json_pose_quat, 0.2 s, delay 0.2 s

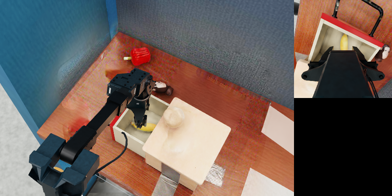R 325 57 94, 0 0 -100, 87 50 0, 38. Camera 4 -193 879, 40 30 -87, 59 -81 0
{"arm": {"position": [0.325, 0.057, 0.094], "rotation": [0.002, -0.502, -0.865, -0.001], "gripper": 0.038}}

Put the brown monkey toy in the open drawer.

{"arm": {"position": [0.377, 0.071, 0.127], "rotation": [0.002, -0.519, -0.855, -0.006], "gripper": 0.056}}
